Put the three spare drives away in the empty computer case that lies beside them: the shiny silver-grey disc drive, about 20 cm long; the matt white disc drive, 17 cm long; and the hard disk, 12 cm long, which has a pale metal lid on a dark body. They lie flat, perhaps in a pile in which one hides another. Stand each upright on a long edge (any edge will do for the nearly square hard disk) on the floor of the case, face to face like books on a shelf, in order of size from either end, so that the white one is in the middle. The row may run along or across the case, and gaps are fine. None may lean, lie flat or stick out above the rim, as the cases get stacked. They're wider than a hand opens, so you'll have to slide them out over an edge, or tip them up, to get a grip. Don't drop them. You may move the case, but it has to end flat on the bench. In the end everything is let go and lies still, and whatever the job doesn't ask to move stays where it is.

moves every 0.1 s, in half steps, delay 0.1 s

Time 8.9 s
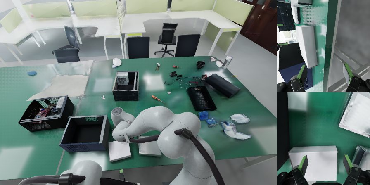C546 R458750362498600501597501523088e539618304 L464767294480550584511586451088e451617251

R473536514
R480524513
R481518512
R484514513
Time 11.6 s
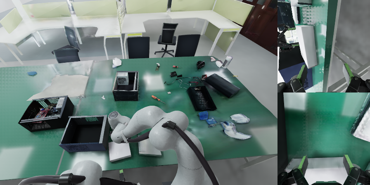C546 R452764363501600500597499523088e532627313 L464767294480550584511586451088e451617251

R498538494
R498536490
R500524480
R504514474
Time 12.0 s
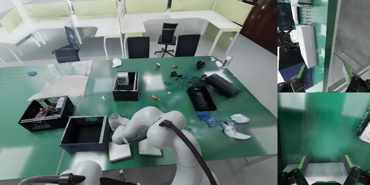C546 R452770363501600500597499524088e530630315 L464767294480550584511586451088e451617251

R506504473
R510500474
R514496472
R518494470
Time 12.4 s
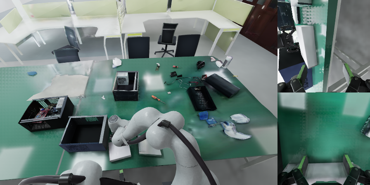C546 R451772360501600500597499524088e529631315 L464767294480550584511586451088e451617251

R521490467
R523486462
R524480459
R527478451
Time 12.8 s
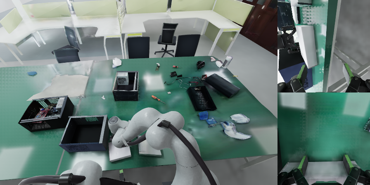C546 R451773358500600500597500524088e529630314 L464767294480550584511586451088e451617251

R528478444
R530478439
R531480436
R532480434
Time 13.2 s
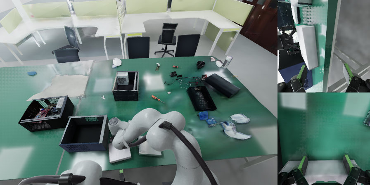C546 R452771355500600501597500523088e529628313 L464767294480550584511586451088e451617251

R531480432
R531482432
R532482429
R533482431
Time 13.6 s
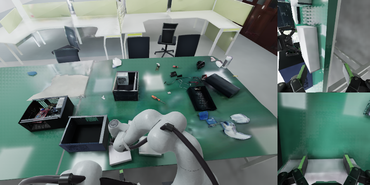C546 R453770351500600501597500524088e530626310 L464767294480550584511586451088e451617251

R533482431
R533482431
R534482433
R534482433
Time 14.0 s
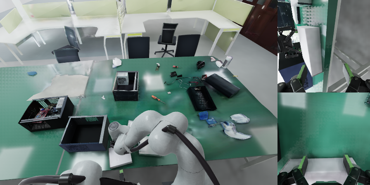C546 R454769346500600501597500524088e530624308 L464767294480550584511586451088e451617251

R534480433
R534480433497502499500
R533482431
R533484435
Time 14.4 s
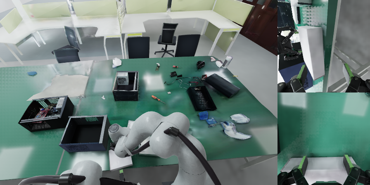C546 R455768342500600502597500524088e531622305 L464767294480550584511586451088e451617251

R532484438497504497500
R531486441495504498500
R530488439495504498500
R531486441495504498500
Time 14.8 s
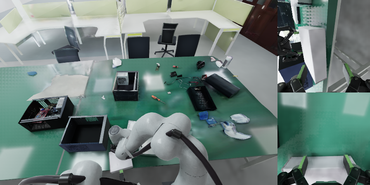C546 R456767339500600502597500524088e532620303 L464767294480550584511586451088e451617251

R528488444495504498500
R528490449495504498500
R526490454495504498500
R525492457495504498500
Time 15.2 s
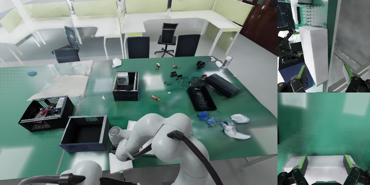C546 R456767337500600502597500524088e532619302 L464767294480550584511586451088e451617251

R526492458495504498500
R526492458495502498500
R523492464
R519494474
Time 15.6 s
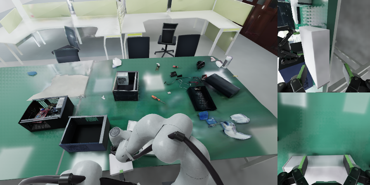C546 R458766334500600501598500522088e533618301 L464767294480550584511586451088e451617251

R514496487
R508500499
R502502506
R499504507
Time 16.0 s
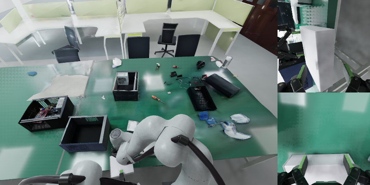C546 R460765330500600500598500522088e534616298 L464767294480550584511586451088e451617251

R499504507
R500504509
R499504507
R499504507
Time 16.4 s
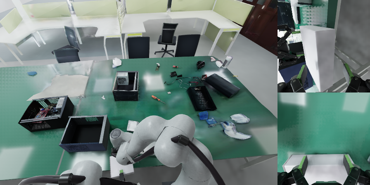C546 R460765331500600500597500523088e534616298 L464767294480550584511586451088e451617251

R499504507
R499504507
R496502506
R496502506
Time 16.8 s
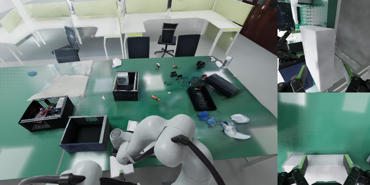C546 R460765331501600500597499523088e534616298 L464767294480550584511586451088e451617251

R495502504
R494502502
R493502503
R493500503
R493500503
R494500502
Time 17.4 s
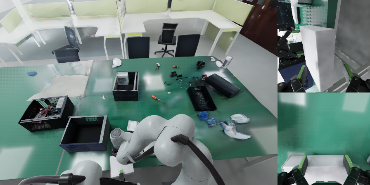C546 R460766331501600500597500523088e534617298 L464767294480550584511586451088e451617251

hold
hold
hold
hold
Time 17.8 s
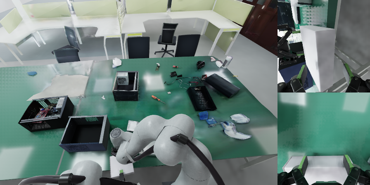C546 R460766331500600500597500523088e533617299 L464767294480550584511586451088e451617251

hold
R496474517502502499500 L496506517
R493450534 L492512532500504500500
R489428546 L489518546
R508410544500506500500 L486518554
R529402537502510499500 L484520553
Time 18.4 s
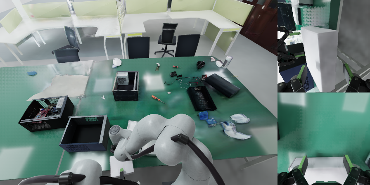C546 R458761336501600499598500521088e535616298 L464766297480550585510587451088e451617252

R547402528502510499500 L482520545
R568426527504510498500 L487520534
R584450529504512500500 L488520527
R600474530504512500500 L490520522
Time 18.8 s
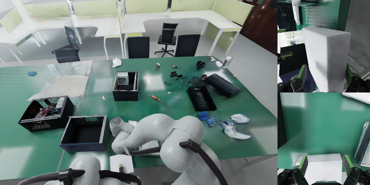C546 R462750343500600498599500516088e539612293 L462767303480549585509587451088e451617255

R587488519504510498500 L492518517
R587492523504510498500 L491518515
R586490528504512500500 L492516512
R593490534505514502500 L492516512
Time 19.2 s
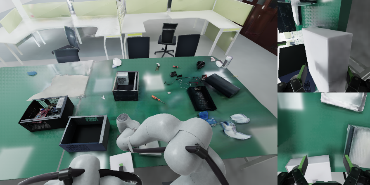C546 R473749348502600498599499511088e543610290 L462767304480550584509587451088e451617255

R577488527505510502500 L492516512
R580488528505510502500 L492508512
R583488529505512502500 L491500510
R591488534505514502500 L493490505
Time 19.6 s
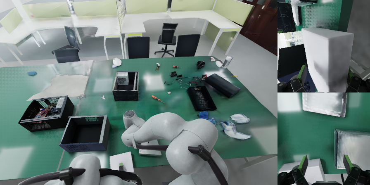C546 R483749353502600497600498506088e546609289 L462767305481550584510587451088e452617256

R577488526507510501500 L497488503
R578488529508510503500 L497480503
R580488528508510503500 L497474503
R589488533507512501500 L496466506
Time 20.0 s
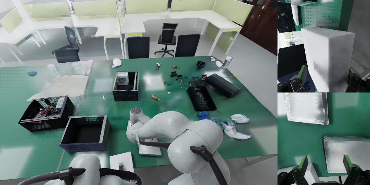C546 R494749359502600497600498500088e548608289 L461768306481550584510586451088e451617256

R574488525507510501500 L496466506
R575492526505510502500 L496446511
R577498527505510502500 L496426515
R574500525505510502500 L496420517
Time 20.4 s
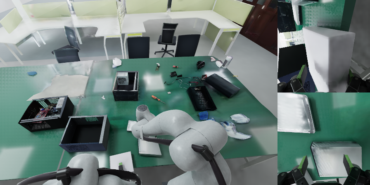C546 R504749365502600497600498495088e550608289 L461766306481550584510586451088e449615256

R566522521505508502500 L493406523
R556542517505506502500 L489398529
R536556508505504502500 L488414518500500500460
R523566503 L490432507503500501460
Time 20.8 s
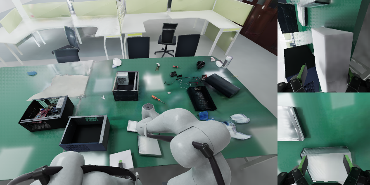C546 R513751369501600498600499491088e552609291 L462758308482551584510586450087e439610256

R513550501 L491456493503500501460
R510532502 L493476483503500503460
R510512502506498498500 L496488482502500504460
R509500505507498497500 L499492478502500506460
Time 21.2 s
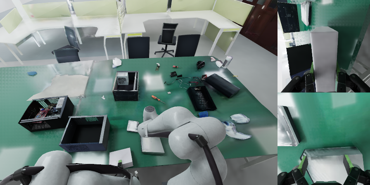C546 R514759368500600497600500490088e552611296 L461754308483552584511585449047e431607256

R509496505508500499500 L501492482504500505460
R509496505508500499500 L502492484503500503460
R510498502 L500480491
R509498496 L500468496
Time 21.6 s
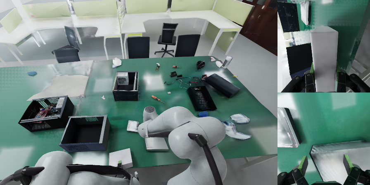C546 R514759370500600499600500491088e552611297 L461754307482552584511585449046e431607255

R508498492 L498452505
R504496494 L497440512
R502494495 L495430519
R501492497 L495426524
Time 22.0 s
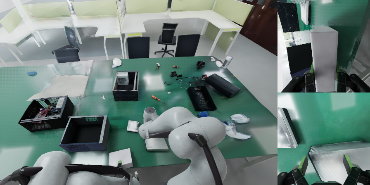C546 R515760369500600500600500491088e552611297 L461753307482552583511585449046e429607255

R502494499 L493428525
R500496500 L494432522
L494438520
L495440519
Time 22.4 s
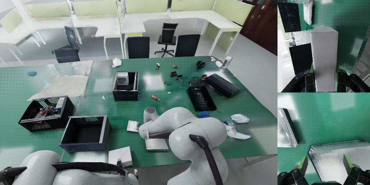C546 R515759369500600501600500491088e552611296 L460749310482553583511585448046e422605256

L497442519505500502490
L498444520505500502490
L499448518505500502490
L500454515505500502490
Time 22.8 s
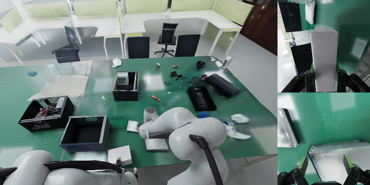C546 R515758369500600501600500491088e552610295 L460746311482553583511585448046e417604256

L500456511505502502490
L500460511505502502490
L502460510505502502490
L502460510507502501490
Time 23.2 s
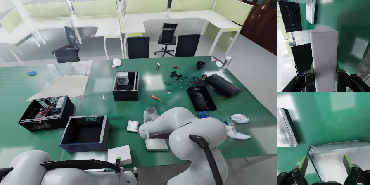C546 R515758369500600501600500491088e552610295 L459745312482553583510585448046e415604255

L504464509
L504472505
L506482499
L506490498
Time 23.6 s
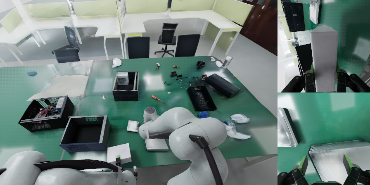C546 R515758369500600501600500491088e552610295 L459741313481551584509586450046e412603255

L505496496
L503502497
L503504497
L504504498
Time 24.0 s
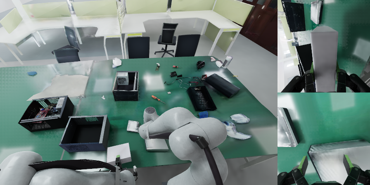C546 R515759369500600500600500491088e552611295 L459740313482551584510586450046e409603255

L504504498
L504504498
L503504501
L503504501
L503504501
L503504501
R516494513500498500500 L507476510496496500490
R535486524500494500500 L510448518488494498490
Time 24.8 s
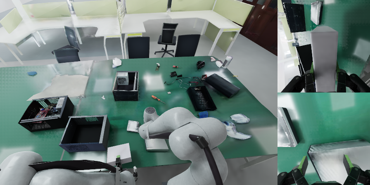C546 R516759369501600500600499491088e552611296 L459740313482551584510586450046e408603255

R532486523500494500500 L512448519488496498490
R538486527500492500500 L514424527485492496490
R540488526498490501500 L512410532483486492490
R542490527498490501500 L511400535479480492490
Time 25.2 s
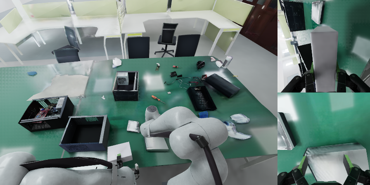C546 R520758372501600500600499492088e553611296 L461734314478554582511584447046e402604254

R543494529499490503500 L512392538477478488490
R541498528501490502500 L511390541477476486490
R540502526499490503500 L511390541476476484490
R533506525499490503500 L505392546476476484490
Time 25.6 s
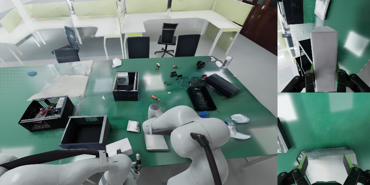C546 R526757375502600500600498495088e554611296 L462721318470562572521578441046e389605254

R530510524499492503500 L500394550476474484490
R525510522499492503500 L496402550478476484490
R516508517499494503500 L485406555479476483490e445520500
R510504513501494502500 L475410559480474480490
